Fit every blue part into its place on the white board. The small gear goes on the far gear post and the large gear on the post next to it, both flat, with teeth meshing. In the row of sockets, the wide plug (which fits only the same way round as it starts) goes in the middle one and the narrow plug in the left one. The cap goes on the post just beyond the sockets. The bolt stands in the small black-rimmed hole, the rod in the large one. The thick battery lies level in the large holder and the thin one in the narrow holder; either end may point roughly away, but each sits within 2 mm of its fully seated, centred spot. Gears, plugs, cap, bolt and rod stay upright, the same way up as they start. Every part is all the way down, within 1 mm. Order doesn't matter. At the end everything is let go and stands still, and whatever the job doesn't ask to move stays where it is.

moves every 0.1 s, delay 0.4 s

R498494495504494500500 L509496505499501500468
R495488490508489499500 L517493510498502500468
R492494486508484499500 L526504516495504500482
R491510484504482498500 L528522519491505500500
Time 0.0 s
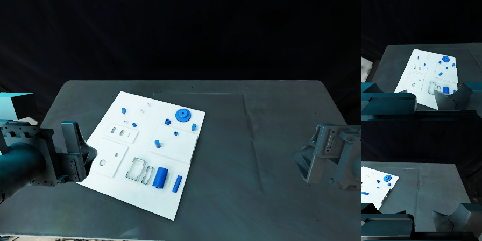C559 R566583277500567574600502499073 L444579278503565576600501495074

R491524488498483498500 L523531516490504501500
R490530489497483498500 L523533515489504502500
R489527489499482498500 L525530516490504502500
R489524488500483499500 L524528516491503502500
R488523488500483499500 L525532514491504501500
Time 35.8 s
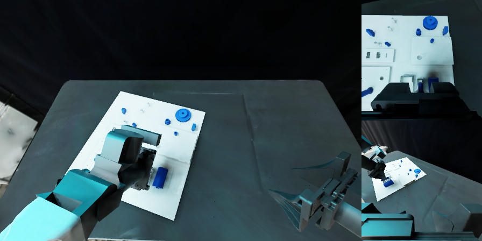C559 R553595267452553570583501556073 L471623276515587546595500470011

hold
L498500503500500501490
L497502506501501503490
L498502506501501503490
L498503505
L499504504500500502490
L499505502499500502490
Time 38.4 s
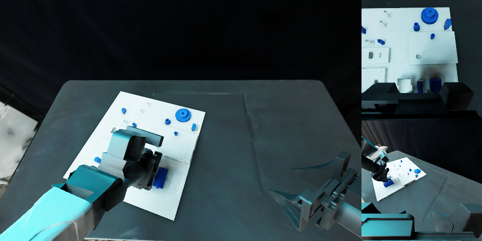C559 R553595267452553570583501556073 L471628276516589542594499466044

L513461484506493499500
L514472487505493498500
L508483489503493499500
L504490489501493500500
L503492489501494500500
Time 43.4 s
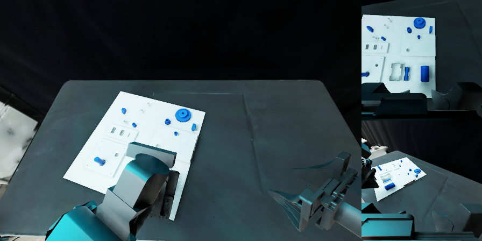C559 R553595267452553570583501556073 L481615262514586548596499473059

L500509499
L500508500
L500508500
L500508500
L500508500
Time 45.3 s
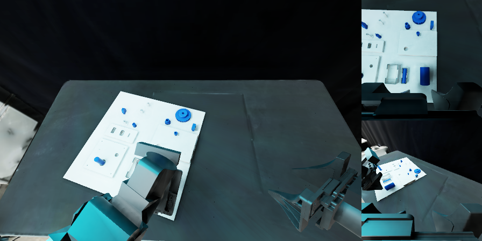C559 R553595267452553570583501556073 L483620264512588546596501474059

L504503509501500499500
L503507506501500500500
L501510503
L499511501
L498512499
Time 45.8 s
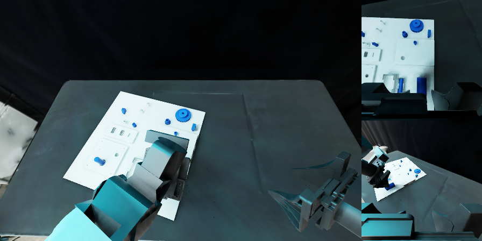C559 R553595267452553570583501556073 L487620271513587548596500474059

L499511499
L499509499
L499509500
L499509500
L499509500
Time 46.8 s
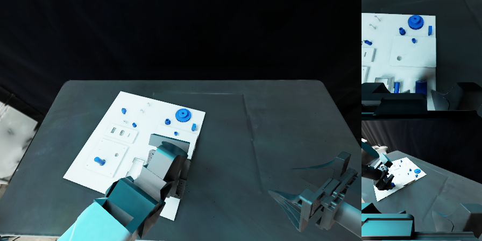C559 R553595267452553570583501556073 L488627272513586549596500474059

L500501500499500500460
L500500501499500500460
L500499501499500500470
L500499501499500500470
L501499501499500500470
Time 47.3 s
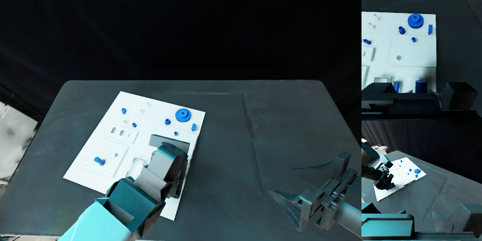C559 R553595267452553570583501556073 L488628272513587548597501474037

L500499501
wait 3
L504486506503500498490
L507472511506500496490
L505464511507500495490
L504458512509500494490
L490451515509501495490
L477447518508502496490
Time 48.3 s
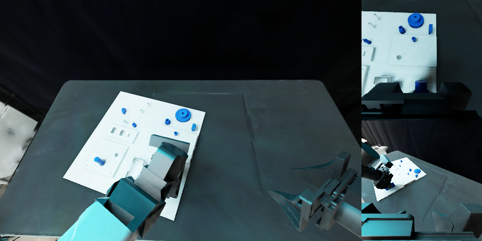C559 R553595267452553570583501556073 L488628272512587548597501474030

L467452522507503496490
L466458523507505497490
L473465518506507497490
L474475516504508498490
L475481516503508498490
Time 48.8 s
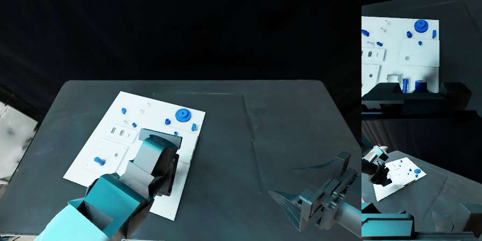C559 R553595267452553570583501556073 L482619273511587549597501476030

L476484517503508498490
L485485515504507498490
L491492510503507498490
L495498506502506499490
L495501505501505499490
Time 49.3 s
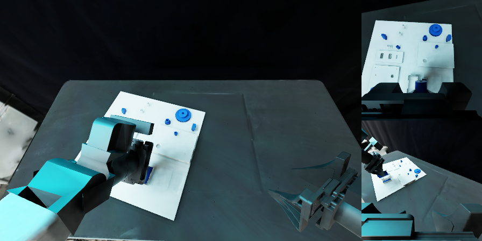C559 R553595267452553570583501556073 L467615278511587547597501476030

L495503504501504499490
L495504502500504499490
L497506501501503499490
L499508500500503499490
L499510499500503499490
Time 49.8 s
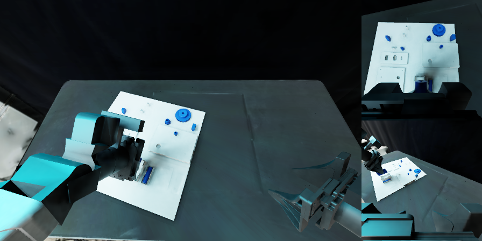C559 R553595267452553570583501556073 L462615280512588547596501472030

L499510499500503498490
L499506499
L500503499
hold
hold
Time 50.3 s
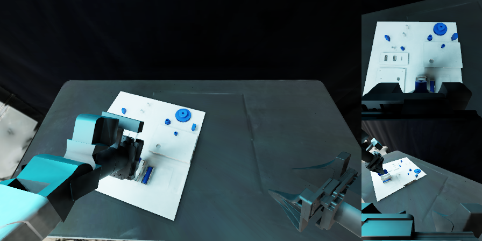C559 R553595267452553570583501556073 L461618281513587547596502471030

L500502502501503499490
L500504504501504500490
L500507502500503500490
L499509500499503500490
L499509499498502500490
L499508498
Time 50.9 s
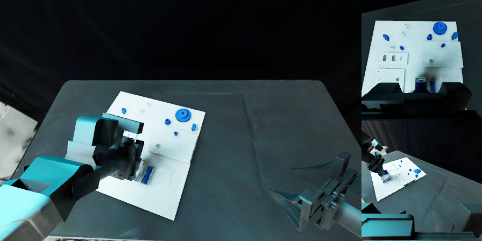C559 R553595267452553570583501556073 L461619281514587547596501470030

L499508498498501500490
L499507499498501500490
L499508499497501500490
L499508499
L499506499498501500490
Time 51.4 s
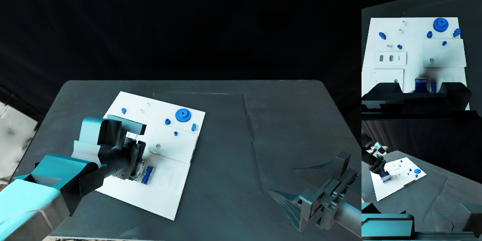C559 R553595267452553570583501556073 L461622281514588545595501469030

L499506499
L499507499498501500490
L499507498
L499508498497501500490
L499508497497501500490
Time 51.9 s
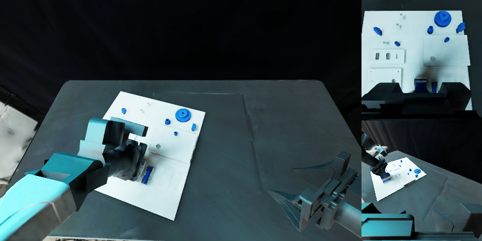C559 R553595267452553570583501556073 L461626281513590542595501469030

L500500500500500500490
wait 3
L500495502502500500490
L500490503504500499490
L501490505504500499490
L501490506505500499490
L501490506505500499490
L501490505505500499490
L501491503503500499490
L500491503503500499490
L500491503503500499490
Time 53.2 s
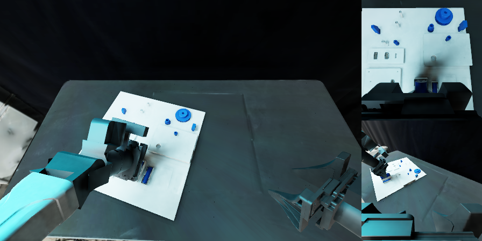C559 R553595267452553570583501556073 L461627281513590541595501469030

L500491503503500499490
L500491503503500499490
L500491503503500499490
L501491502503500499490
L501491502503500499490
L500493502
L500495502
L500496501
L500496502
L501496501
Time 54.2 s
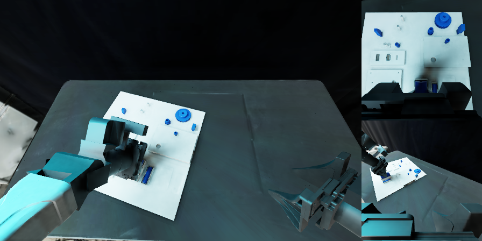C559 R553595267452553570583501556073 L461626282513589543595501469030

L501496502
L501496501
L500496501
L500496501
L501496502
L501496502
L500496501
L500496501
L501496502
L501496501
L500498501
L500501501500500500490
L500503500
L500505500499500500490
L500508500
L500510499497500501490
L500513499496500501490
L500515499496500501490
L500515499496500501490
L500500500500500500490
hold
L500500499
hold
L500497500501500500515
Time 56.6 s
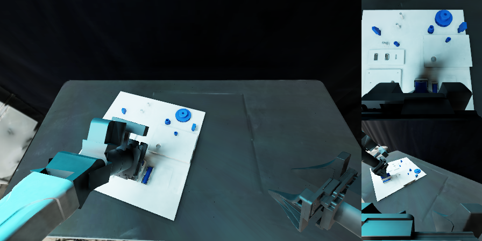C559 R553595267452553570583501556073 L461627281513590542595501469030

L500494501502500500515
L503488505503500500514
L505483509504499500500
L503469509508499499500
L501454511513500497500
L509454515510500498500
L519463518505501499500
L528475525
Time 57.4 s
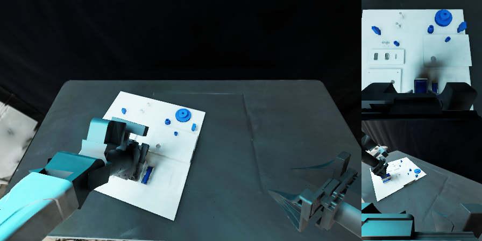C559 R553595267452553570583501556073 L461626281513590542595501469043

L536486527500501500500
L532494525
L530495526500500501500
L530493528501500500500
L528494526
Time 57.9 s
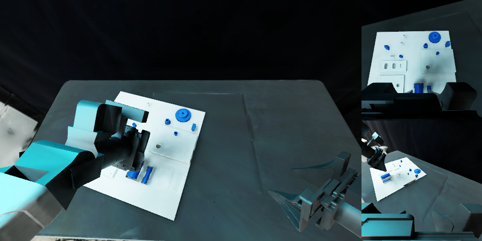C559 R553595267452553570583501556073 L466612287516586549594501467043

L530496526501500500495
L530498526501500501495
L530499526501501501500
L524506521500501501500
L517511518499501501500
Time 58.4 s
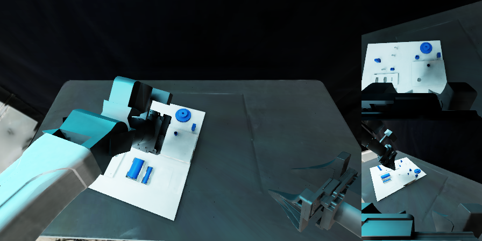C559 R553595267452553570583501556073 L479609296519586548593500464042

L512514515
L510514512498501501500
L510511510
L509510507
L508510505
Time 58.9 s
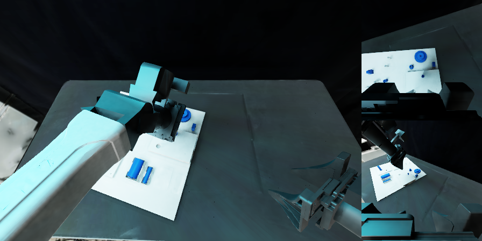C559 R553595267452553570583501556073 L487610304520585548592500461038

L507512504
L507514504
L506516502
L505517499497501501500
L505517498496501501500
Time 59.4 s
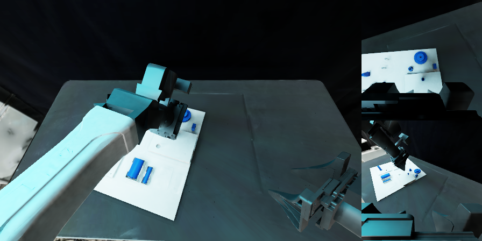C559 R553595267452553570583501556073 L488613307520586547592500461038

L505516498496501501500
L504516498497501501500
L504514498497501501500
L504513498497501501500
L504513498497501501500
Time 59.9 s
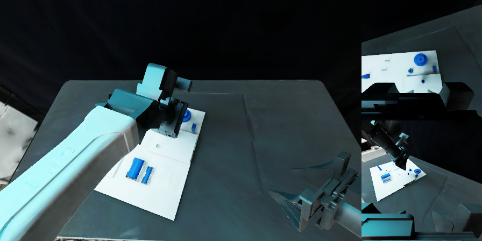C559 R553595267452553570583501556073 L489613308521585548592500461038

L504513498497500501500
L504513498497501501500
L504513498497501501500
L504513498497501501500
L504513498497501501500
L504513498497501501500
L504511498
L504506498
L503501499
hold
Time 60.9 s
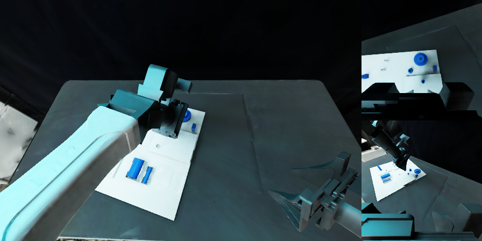C559 R553595267452553570583501556073 L489614308520586547592500461038

hold
hold
L506496510501500499500
L511492520501500497500
L511501518
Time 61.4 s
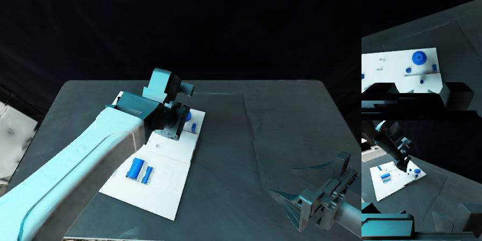C559 R553595267452553570583501556073 L490617307520587546592500460038

L508508511501500498500
L504513504
L502515501499500500500
L501515499
L500516497
L500518496
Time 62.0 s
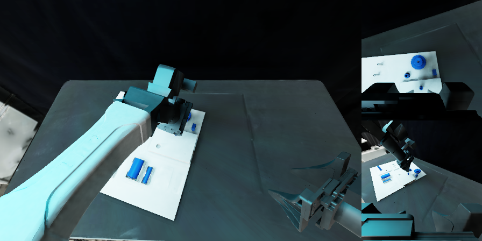C559 R553595267452553570583501556073 L492618312521586546591499460038

L499517496
L499517496
L499516497
L499515496
L499512496
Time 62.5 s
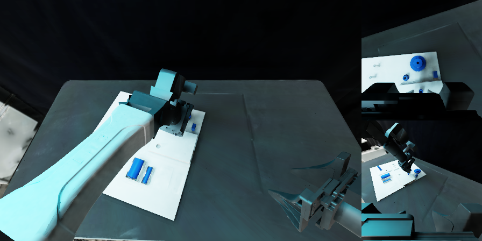C559 R553595267452553570583501556073 L493622313522586546591499459038

L499510496
L499508497
L499508497
L499507497
L499507497
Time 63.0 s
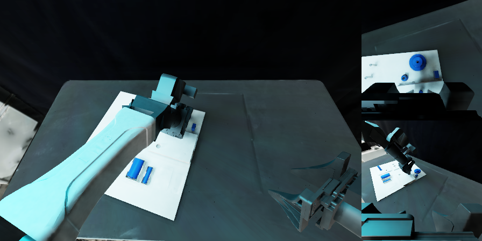C559 R553595267452553570583501556073 L493625312521586546591499459038

L499507497
L499507497
L499507497
L500506497
L500505498
L500502499
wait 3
L500501500499500499461
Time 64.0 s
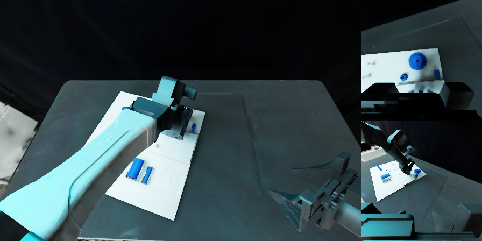C559 R553595267452553570583501556073 L493626312521587545591499459038

L500500500500500499461
L500500500500499500476
L500500500500499500491
L500500500500499500491
L500500500500499500491
hold
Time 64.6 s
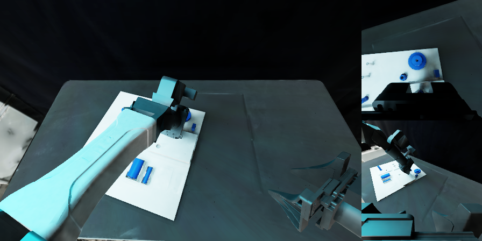C559 R553595267452553570583501556073 L493627311521587545591498459010

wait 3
L500489501502500499491
L500478501504500498491
L500473501505500498491
L500468501506500497491
L500462501507500497491
L501456502508500496491
L491455497507497497491
L480458493505494499491
L467462489504491500491
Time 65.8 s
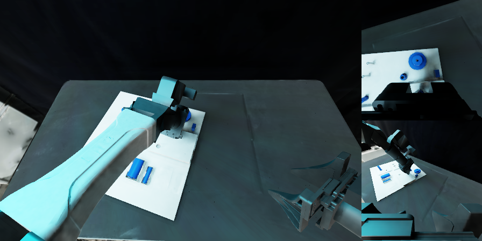C559 R553595267452553570583501556073 L493626311521587545592498460010

L459467490505490500491
L458472494505490500491
L455474495505489501491
L455475493505489501491
L459476492505491501491
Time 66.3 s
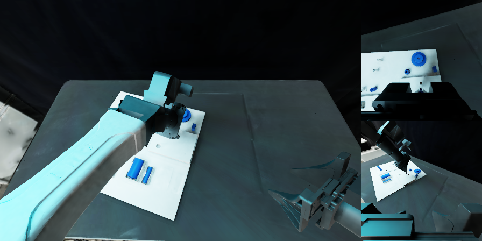C559 R553595267452553570583501556073 L490619308521586547593497463010

L457476493505490501491
L455477492506489502491
L457478492505489502491
L455479491505490503491
L454481490505491503491
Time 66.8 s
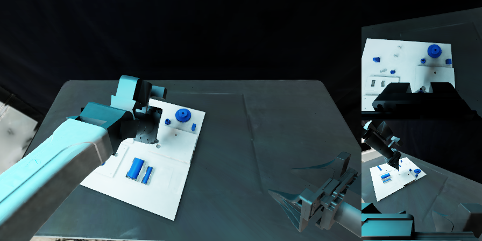C559 R553595267452553570583501556073 L474617303515587548597497475010

L456482490505493504491
L456484490505493503491
L459485490504494502491
L463486490504495501491
L472492494503497501491
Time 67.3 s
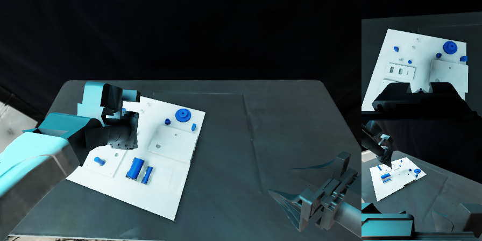C559 R553595267452553570583501556073 L459616298508587548599498488010

L481496496502499501491
L487498498
L489499498502501501491
L490499498501501501491
L491497499
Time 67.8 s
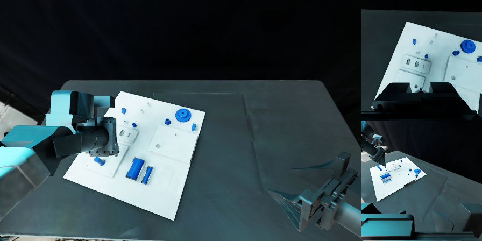C559 R553595267452553570583501556073 L446617294502588548600499499010

L493497501
L494500501
L494502501
L494504500
L494502500
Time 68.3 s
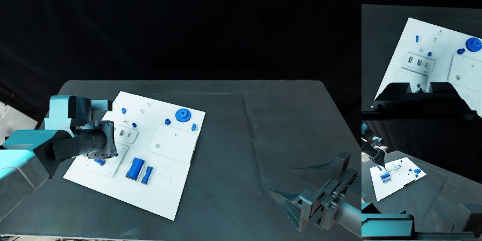C559 R553595267452553570583501556073 L444620293501588547600499500010

L495500500
L495498500
L494498501
L494498501
L495498501
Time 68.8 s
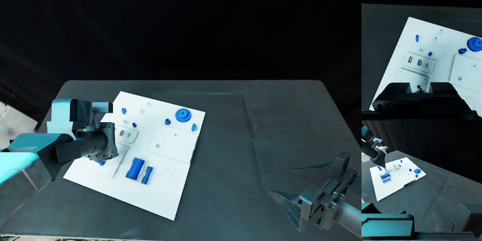C559 R553595267452553570583501556073 L443622293501588548600499500010

L495498501
L495498501
L495498501
L494498501
L495498500
L497498500
L498498500
L499498500
L499498500
L498498500
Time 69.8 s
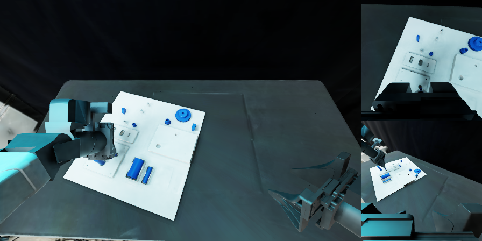C559 R553595267452553570583501556073 L442622293501588548600499499010

L498498501
L499498500
L499497501
L498498501
L498498501
L499498501
L499498500
L498498500
L498498500
L497499503501503502491
L496500505502506504491
L496502504501506504491
L497504501499504503491
L497506499498502502491
L498506499
L498506499498501501491
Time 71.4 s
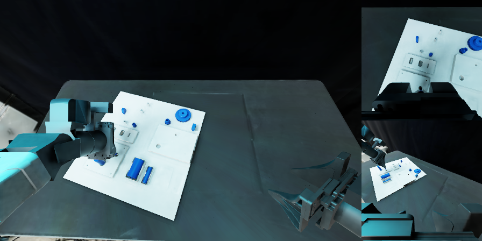C559 R553595267452553570583501556073 L442622294501587549600501496010

L498507499
L498507499498501501491
L498506498498501501491
L498507498497501501491
L498508497497501501491
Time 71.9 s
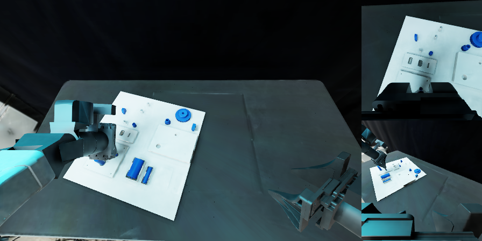C559 R553595267452553570583501556073 L442624293501588547600502494010

L498509497497500501491
L498508496496500501491
L498510496496500501491
L500500500500500500491
hold
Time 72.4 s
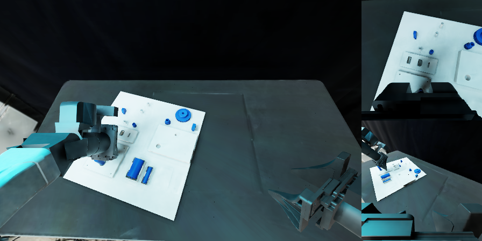C559 R553595267452553570583501556073 L442627293501589546600502493010

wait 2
L500498500500500500514
L500495501501500500514
L502489505503499500513
L504484509504499501500
L502467509508499500500
L497450510512500500500
L512450518513501500500
L527453526513503500500
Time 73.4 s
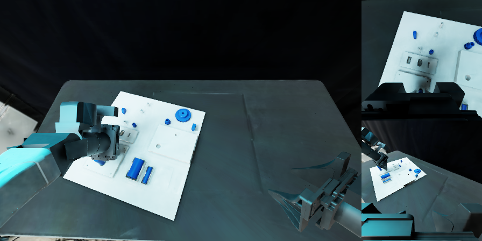C559 R553595267452553570583501556073 L442627294501589546600502493023

L528464526510503499500
L532472525510503499500
L531477527510502499500
L534479530511503498500
L525481524509501499500
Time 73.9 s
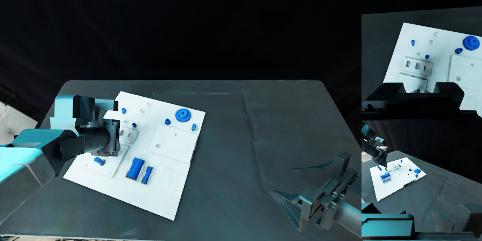C559 R553595267452553570583501556073 L446620296503586551599502490022

L525480524509501499524
L529480528510502498524
L533480531511503498512
L537481529511504497500
L538482528510505496500
